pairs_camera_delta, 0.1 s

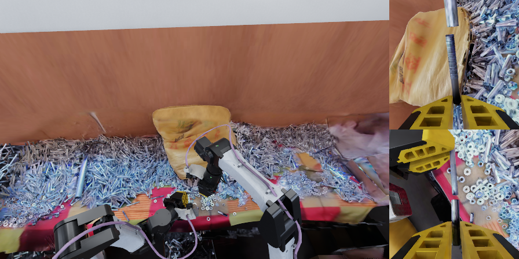R 42 245 743, -21 77 60, 41 -49 77, 8. L -44 275 793, 48 -50 73, 35 86 36, 7. Camera 1189, 1 -69 -73

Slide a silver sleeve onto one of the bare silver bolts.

R: position x=-7 y=+0 z=+5 rotation rx=+0.7 ry=+0.4 rz=+0.7 grip=-8 | L: position x=+0 y=+0 z=+0 grip=-7
